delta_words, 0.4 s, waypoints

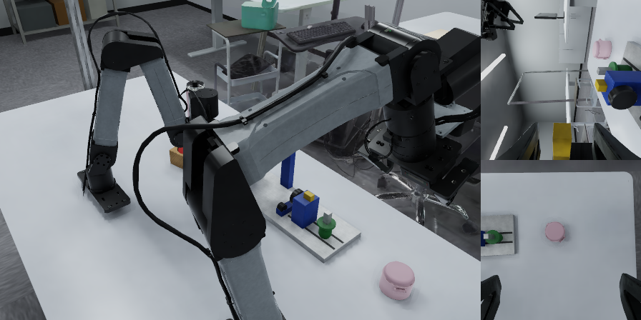R 264 373 495, 37 88 28, 61 0 -79, 98. L 39 529 812, 72 0 -69, 0 100 -1, 44. Camera 692, 0 56 83, 100 0 0

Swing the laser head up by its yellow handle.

R right 0 L up 1 tipaway 0 close 44
